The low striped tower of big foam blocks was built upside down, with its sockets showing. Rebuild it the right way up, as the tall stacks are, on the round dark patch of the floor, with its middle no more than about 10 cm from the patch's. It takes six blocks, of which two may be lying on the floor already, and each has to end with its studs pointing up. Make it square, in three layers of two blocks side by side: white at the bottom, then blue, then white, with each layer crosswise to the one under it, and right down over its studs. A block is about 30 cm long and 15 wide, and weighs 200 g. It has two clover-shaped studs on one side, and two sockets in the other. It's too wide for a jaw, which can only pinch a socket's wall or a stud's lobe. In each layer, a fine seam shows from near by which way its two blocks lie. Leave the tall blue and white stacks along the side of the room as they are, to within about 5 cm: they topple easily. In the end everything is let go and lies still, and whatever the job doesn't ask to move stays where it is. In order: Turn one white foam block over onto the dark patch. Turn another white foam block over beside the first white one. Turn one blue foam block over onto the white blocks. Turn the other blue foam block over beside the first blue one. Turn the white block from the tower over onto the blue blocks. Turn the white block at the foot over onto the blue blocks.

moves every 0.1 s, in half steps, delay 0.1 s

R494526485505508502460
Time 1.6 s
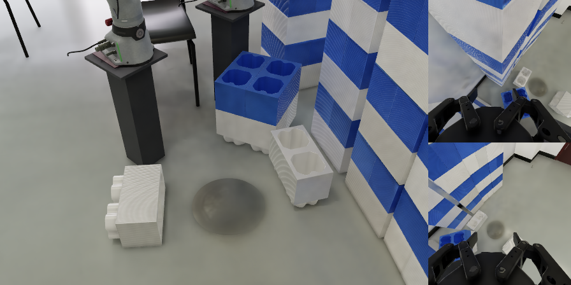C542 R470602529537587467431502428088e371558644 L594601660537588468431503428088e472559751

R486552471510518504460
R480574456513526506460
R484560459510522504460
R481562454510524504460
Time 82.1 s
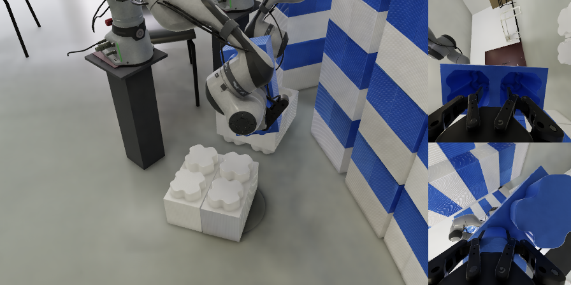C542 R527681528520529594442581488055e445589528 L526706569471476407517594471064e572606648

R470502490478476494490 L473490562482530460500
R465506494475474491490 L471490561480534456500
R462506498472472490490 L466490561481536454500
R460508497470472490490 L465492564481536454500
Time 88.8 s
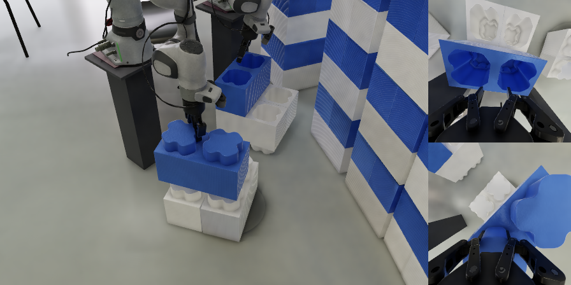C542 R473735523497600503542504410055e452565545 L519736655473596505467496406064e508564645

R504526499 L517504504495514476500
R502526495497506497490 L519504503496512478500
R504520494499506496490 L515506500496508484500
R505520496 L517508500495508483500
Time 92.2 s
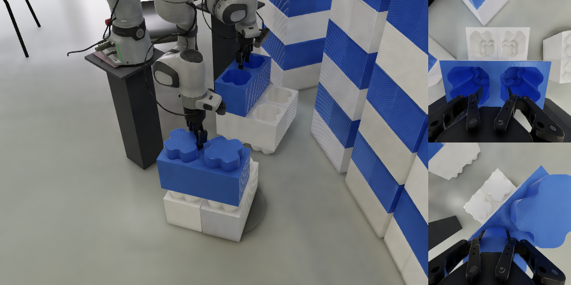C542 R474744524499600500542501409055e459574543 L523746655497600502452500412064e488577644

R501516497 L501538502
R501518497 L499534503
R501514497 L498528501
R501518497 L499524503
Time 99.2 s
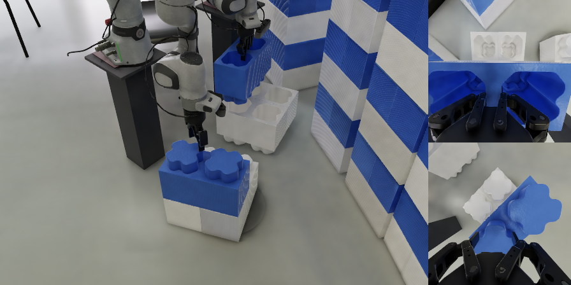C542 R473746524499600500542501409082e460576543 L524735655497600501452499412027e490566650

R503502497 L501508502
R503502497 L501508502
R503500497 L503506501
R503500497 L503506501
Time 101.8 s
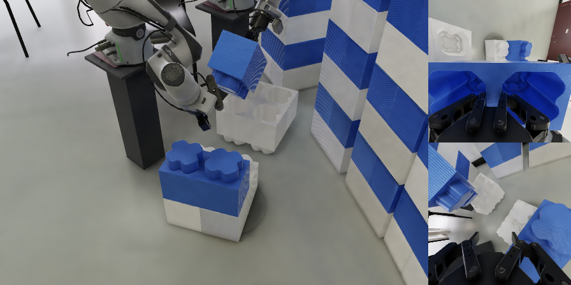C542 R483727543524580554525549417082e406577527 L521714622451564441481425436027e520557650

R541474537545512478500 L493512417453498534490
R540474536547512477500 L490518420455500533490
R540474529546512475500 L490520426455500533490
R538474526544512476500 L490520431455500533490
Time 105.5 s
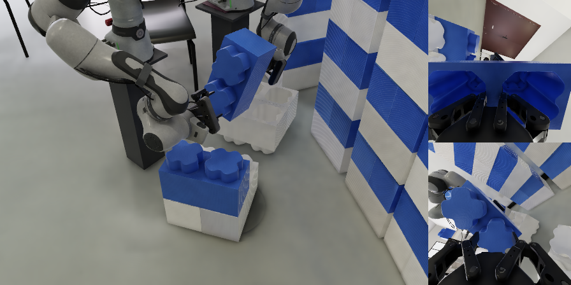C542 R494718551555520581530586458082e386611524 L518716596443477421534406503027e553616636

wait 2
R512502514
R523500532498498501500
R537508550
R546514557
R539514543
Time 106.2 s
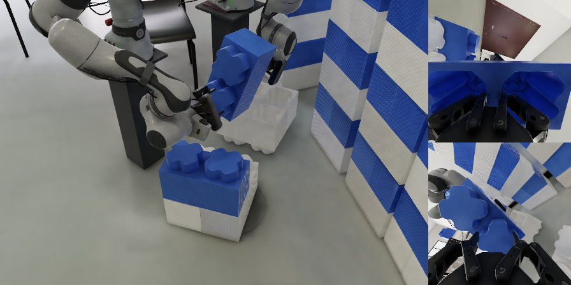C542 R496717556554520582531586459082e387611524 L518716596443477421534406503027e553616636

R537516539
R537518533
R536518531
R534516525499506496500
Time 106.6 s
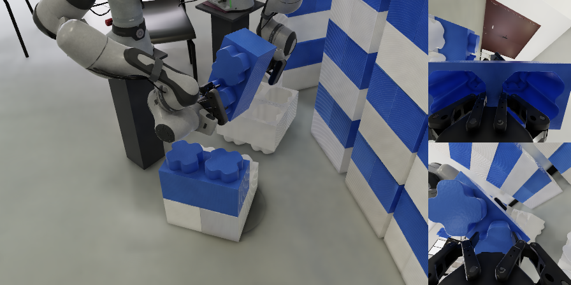C542 R500718562552521583530586459082e391611523 L518716596443477421534406503027e553616636

R532516522500506496500
R531514518500506496500e516520496
R529514514499506498500e517518495
R529516514
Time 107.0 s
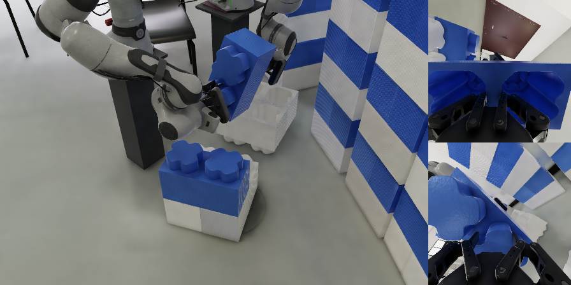C542 R502719566553520583531586459082e392612522 L518716596443477421534406503027e553616636

R527514515
R523512510
R520510507
R517508500
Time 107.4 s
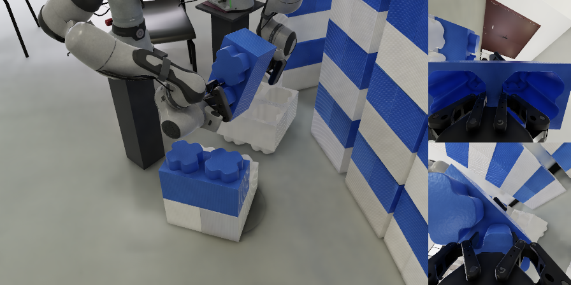C542 R504720568552521583530586459082e394612521 L518716596443477421534406503027e553616636

R514508497
R513508495499504496460e504510499
R513508495499504496460e504510499
R514508497499504498460
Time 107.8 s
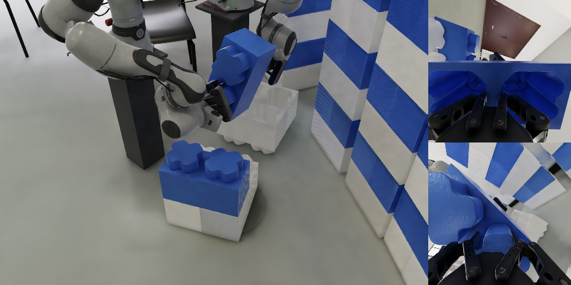C542 R504720568553521582530586459074e395612521 L518716597443477421534406503027e553616636

R513506499499502498460
R514500503501502497460 L501504497
R514500503501500497460 L501504497
R512500504501500497460 L501504497
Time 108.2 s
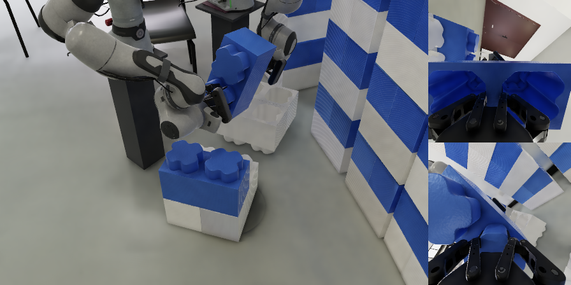C542 R504721568554521582530586458055e395612521 L518716597442477422534406503027e553616636

R512500504501500497460 L500504496
R510500504 L499502496
R510500503 L499502496
R508498503 L496502495
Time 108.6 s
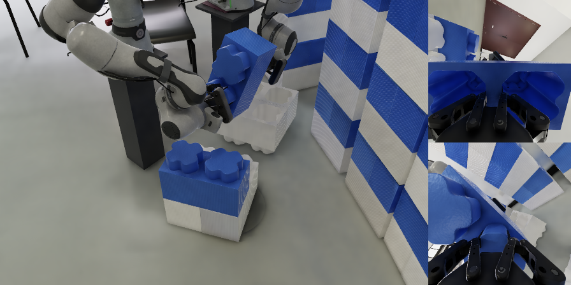C542 R505721568554521582530585458055e395613521 L518716597442477422534406503027e553616636

R507498501 L496502495
R505498502 L496502495
R505496502 L493500494
R503496503 L493500494
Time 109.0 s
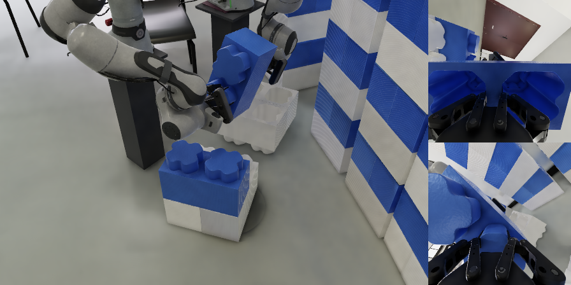C542 R505722568554521582531585458055e395613521 L519716597443477421534406503027e554616636

R503496503 L494500496
R501496504 L494500496
R501496504 L492500497
R501496504 L492500497
R501496504 L492500497
R501496504 L492500497
R501496504 L491500495
R501496504 L491500495
R501496504 L491500495
R501496504 L491500495
R501496504 L491500495501502502537
R501496504 L492500497501502502537
R501496504 L492500497501502502537
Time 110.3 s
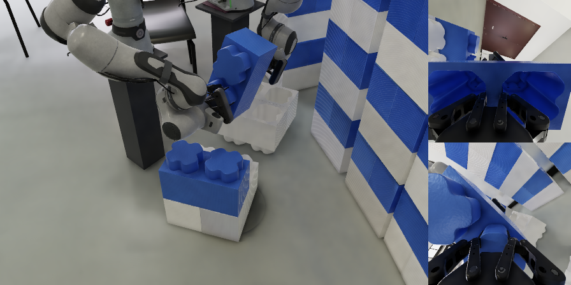C542 R506722568554521582531585458055e396614521 L519716597443477421534406503031e553616636

L497502499502500499528
R492500490 L507506501504500499519
R490500485 L510506503502500499508
R488500487 L510504504
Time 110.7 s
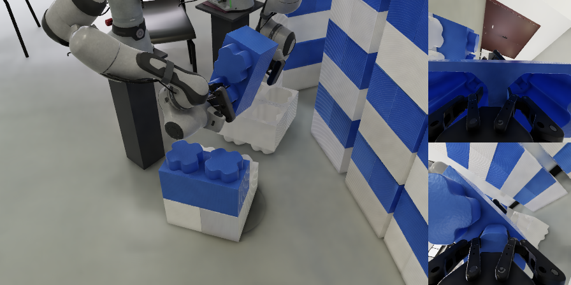C542 R507721569554519582532585459055e396615521 L517716596443477421534406502064e553616636

R489498489 L509502505
R489498494 L508502503
R490498497 L503500503
R493498503
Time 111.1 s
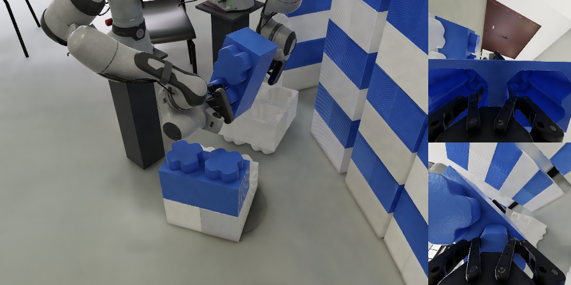C542 R506722568555520581531585458055e395615521 L518716596443478421534406502063e553615636

R494496507
R495496509
R494496500 L507502512
R491496493 L514506525
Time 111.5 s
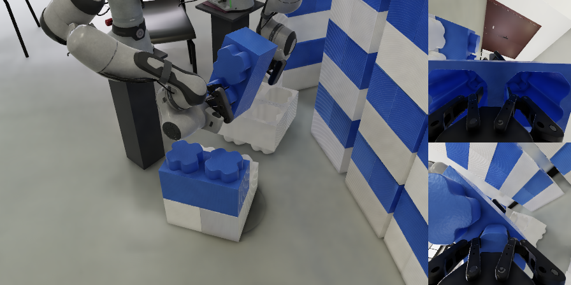C542 R506721568554520581531585458055e395614521 L518717596443478421534406502063e553616636

R487496484 L529510545
R482492477 L539514564
R485488469496508512490 L535518572497508488500
R490484463492516523490 L528522571497516471500e511500506
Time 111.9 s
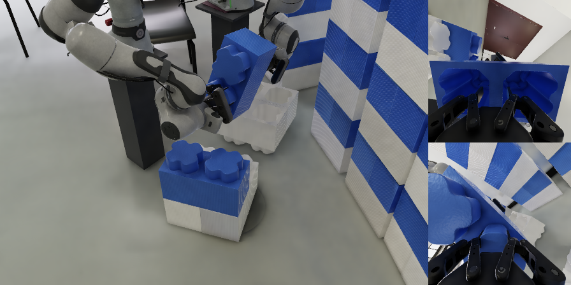C542 R505721566554522581530585457055e394612521 L522719601442480421533406500063e554617637

R495478461487522531490 L516528562494524459500e497486497
R500470461484526536490 L507532555496528452500
R501468465483526539490 L500538548496532448500
R500468468484526541490 L492542544498534447500
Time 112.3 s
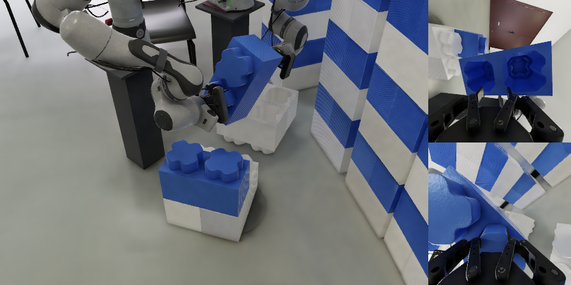C542 R504719559559537572511585448055e393602523 L528725611432494427512401497063e554616637

R497470471482528542490 L487546542497534445500
R495472472482528542490 L485550543498534447500
R493476473482528542490 L485552543498534447500
R491478473482526542490 L486554545498534447500
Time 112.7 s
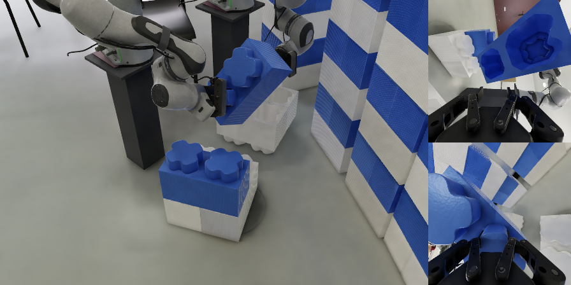C542 R505716555560552562491581442055e395590525 L528732615423511437489401496063e548614634

R492482475480526542490 L487554544498534447500e444466484
R492482475480526542490 L489554541498532447500e442466484
R491486478480526542490 L489552537499532449500
R488486477480528542490 L491550536499532449500
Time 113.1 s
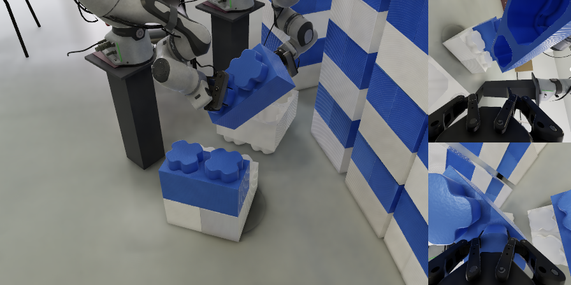C542 R504714552555567549468572438055e401577528 L528743620420533450463407498063e540611631

R487490477478528543490 L491552532499530449500
R484494476478528543490 L491552527498530447500
R482498477478528543490 L491552525498530447500
R480502478478528541490 L493552525498530447500e412474496
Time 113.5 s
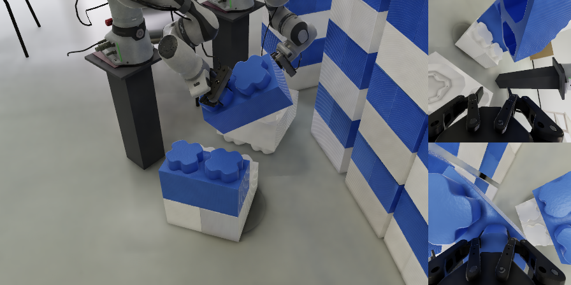C542 R501714551544583534444556439055e415565534 L528754624426556463438422506063e528608629

R474512478478528541490 L494548524498530447500e414474500
R470520478478528541490 L494546524499530449500
R465530477478528541490 L493542520497530449500
R463536478475528540490 L491542521499530449500
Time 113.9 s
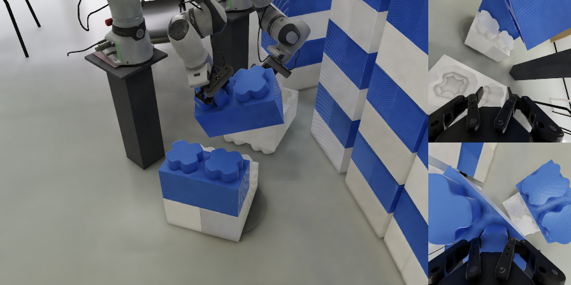C542 R496717551531592524429539442055e429559540 L529761626437573473423438514063e516607629

R460548480474528538490 L491540521499530449500
R458558480476530538490 L491536521500532451500
R475544482482522525490 L492522518499524466500
R477552479485520521490 L494518517501522470500
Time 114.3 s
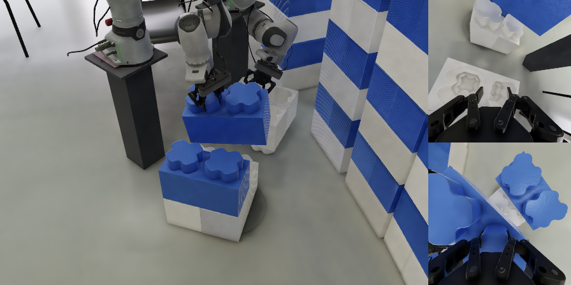C542 R486725551512599510415515449055e449558549 L529768627456588481412461526063e501607632

R477562479486520519490 L502516516499520470500
R470572478487520520490 L504518516499520470500
R476568484490516517490 L500516515499516477500
R490564480491510510490 L497518514499518477500e462506513
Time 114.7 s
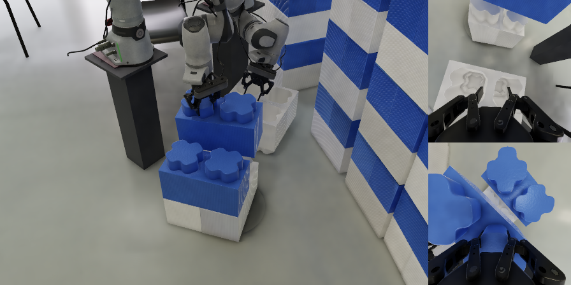C542 R481730550504600505411506455055e457562552 L530770627466593484409472531063e493607634

R501558476493508505490 L501520513500520474500
R503552471494506502490 L502522510500520474500
R503548471496504501490 L499522509499518477500
R505538474 L499520509500514483500
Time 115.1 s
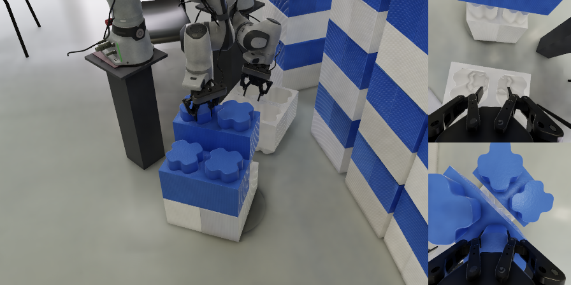C542 R479736548501600503410502457055e462568550 L530771627477596486409484538063e486607636

R506536478 L503520512501514482500
R506534478 L507520512501516480500
R504534479 L506522510501518476500
R504536477 L504522511501518476500
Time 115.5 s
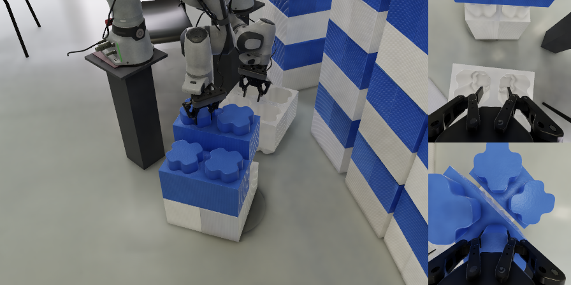C542 R479738547501600503409502458055e462571549 L531772627485598487409492542063e481608639

R502536478 L503522512502518478500
R503532480 L501520513502514484500
R504526483 L503518512501512491500
R505522485 L504516511500508494500
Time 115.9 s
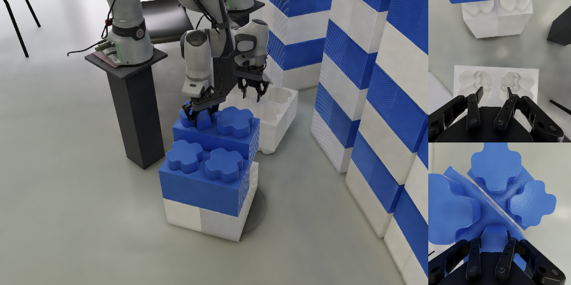C542 R479740546501600503409502459055e462573547 L530773627492599488411498546063e477610641

R505520485 L506514510500506496500
R504518488 L506512509500506496500
R501514491 L503510507501506497500
R500508496 L500508504
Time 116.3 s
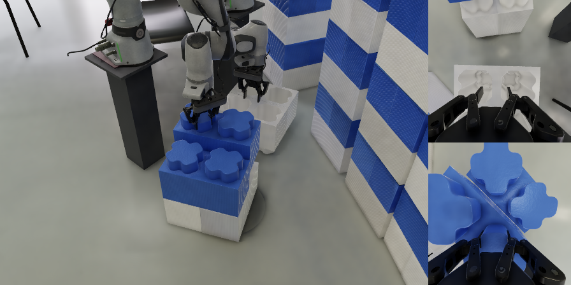C542 R480742544501600502409501458055e463575546 L531774628493599489412500547063e476611642

L499506503
hold
R500494500
R501494502
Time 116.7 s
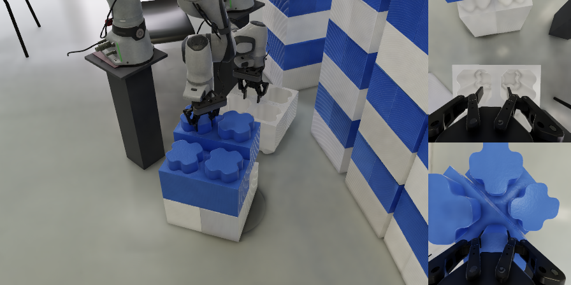C542 R480743544501600501409501458055e463576545 L531775629494599489413500549063e476612642

R501494502
R501494502
R501494502
R501494502
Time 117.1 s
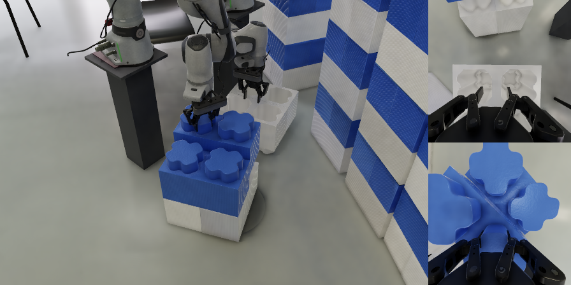C542 R480743544501600501409501458055e463576545 L531776628494599489413500549063e476612642

R501494502
R501494502 L498496501
R501494502
R499496503
R499496503
R498498505
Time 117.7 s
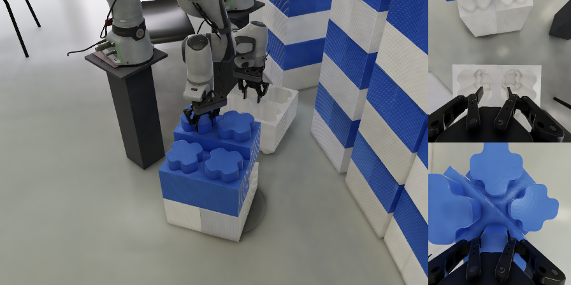C542 R480743544501600501409501457055e463576545 L531776628494599489413500549063e477612641

R498498505
R500498504
hold
hold
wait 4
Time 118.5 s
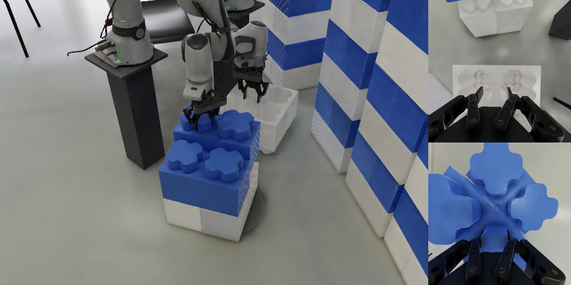C542 R480743544501600501410501457055e463575546 L531775628494599489413500549063e477612641

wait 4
R500502496498502501490 L500528500
R498502490 L500552500
R500502489 L500556500
R500508489 L504564500
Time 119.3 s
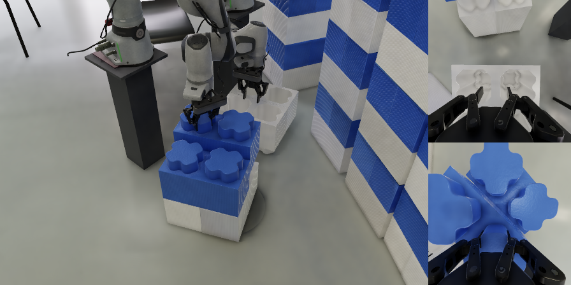C542 R480742544501600501410501457055e463575546 L530777629493599489413499549063e477613641

R500512489 L508566499
R498518490 L508566499
R500522489 L507564497e521558494
R500524489 L507554497e525546492
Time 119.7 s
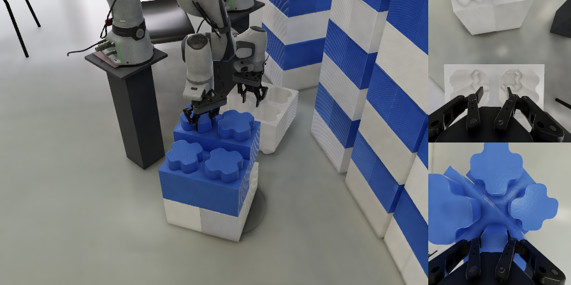C542 R480742544501600501410501457055e463576546 L530783629493599489413499549063e478618641

R500530489 L509548496
R498534490 L509544496
R498534490 L509536496
R497536488 L508534499
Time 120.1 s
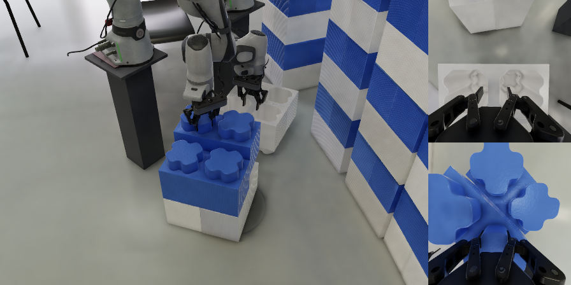C542 R480743544501600501410501457055e463576545 L530786629492599489413499549063e480621640

R497538486 L506532500e519528494
R499536486 L507530501e520524492
R498538484 L506528500
R498540484 L508524499
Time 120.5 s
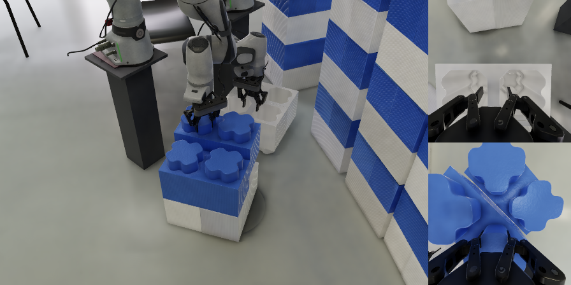C542 R480745545501600502409501458055e464578545 L530787629493599489413499549063e481622640

R495536483 L508522499
R495534483 L507522501
R498532484 L505522502
R498532484 L503520503
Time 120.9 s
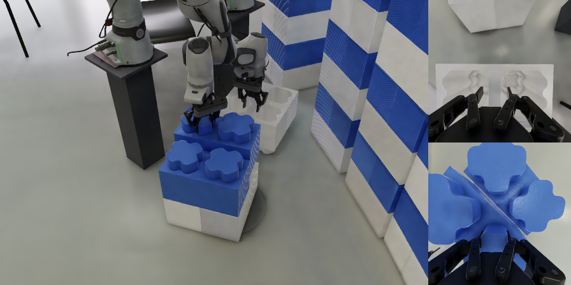C542 R480746545501600502410501457055e464579544 L530788628493599489413499549063e483623639

R498532484 L503516503
R498532484 L504510500
R498530484 L504504499
R498530484
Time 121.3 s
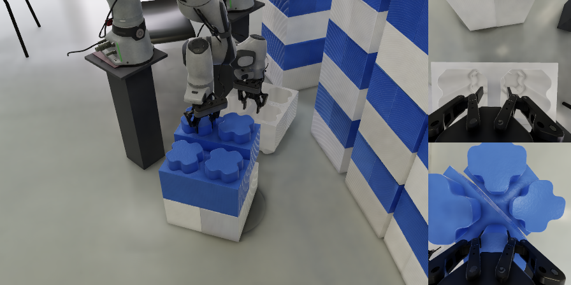C542 R480746545501600502410501457055e464579544 L531791629493599489413500549063e483625639

R498530484 L501496497
R498530484 L499494498
R498530484 L500494500
R498530484 L500494500
R498530484 L500494500
R498530484 L500494500
R498530484 L500494500
R498530484 L500494500
R498516484 L500494500
R500502483 L500494500
R498492484 L498496501
R498482484 L498496501
R499480486
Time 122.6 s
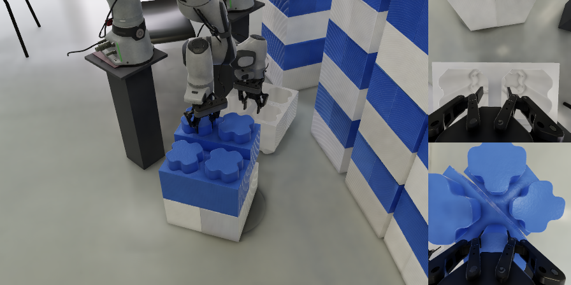C542 R480746544501600501410501457055e464579544 L531791629494599489413500549063e483625639

R496480491
R494484496
R491488499
R488490503
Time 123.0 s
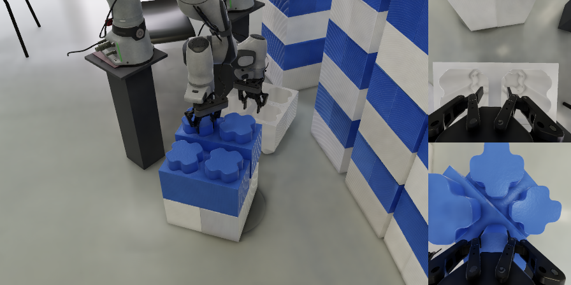C542 R481745542501600500409501458055e463578544 L531790629494599489413500548063e483625639

R489490504
R491492504
R494492502
R496496501
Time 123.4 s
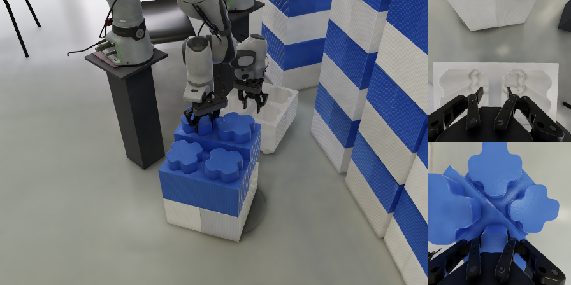C542 R480744543501600500409501458055e463577545 L531790629494599489413500549063e483625639

hold
hold
hold
hold
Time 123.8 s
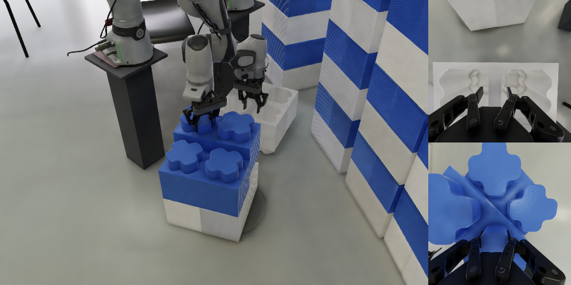C542 R479743543500600500409500458055e463576545 L531790629494599489413500549063e483625639

hold
R500506500
R500512500
R501518502
R501524502
R502530499
R502534499
R505534496
R507536495
R506538493
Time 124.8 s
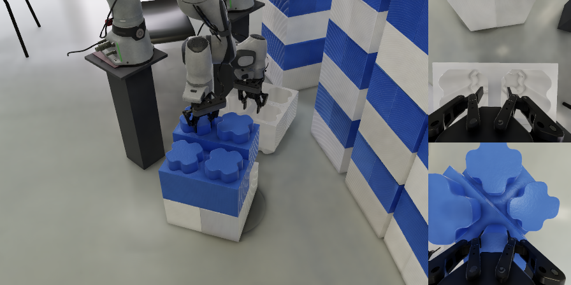C542 R479745544500600501409500458055e464578545 L531790629494599489413500549063e483625639

R506534493
R505530491
R504526490
R504522490
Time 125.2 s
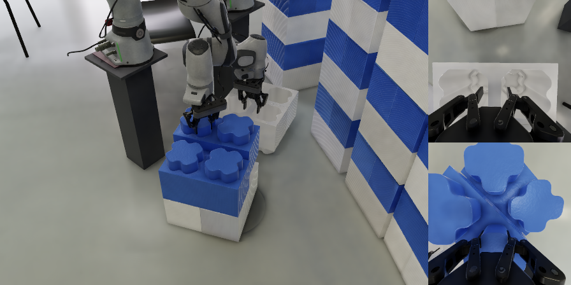C542 R479747544500600502409500458055e464580544 L531790629494599489413500549063e483625639

R503520492
R502514495
R502508499
hold
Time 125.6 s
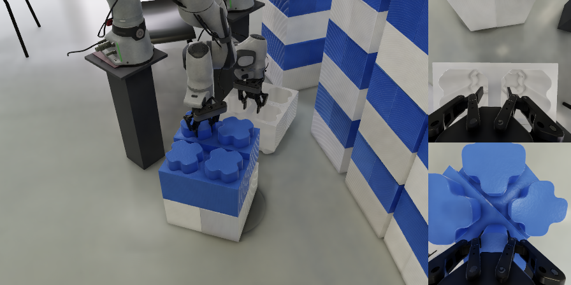C542 R479750543500600500409500458055e464583542 L531790629494599489413500549063e483625639

R503496501
R503494501
R503492501
R503494503
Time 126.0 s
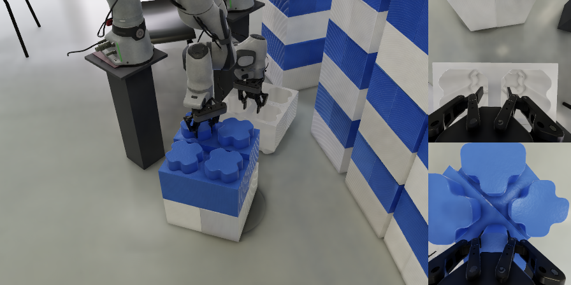C542 R479750543500600500409500458055e464584542 L531790629494599489413500549063e483625639

R503494501
R501494502
R501494502
R499494503
R497510503502498499490 L500524500
R495526504502496499490 L502548499
R494538502 L501552497
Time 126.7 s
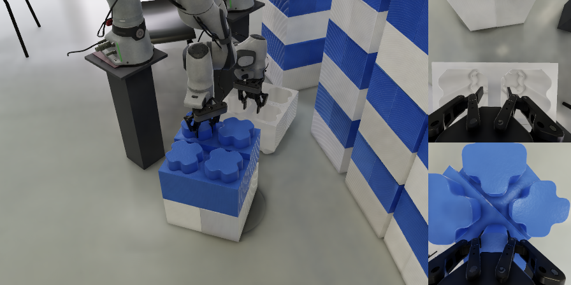C542 R480750543501600500409501457055e464585541 L531791629493599489413499549063e483626639

R494552502 L503552497
R496550501 L504534494e529528493
R501544502 L505518491e532510487
R501534502500498500528 L506508487497496499460
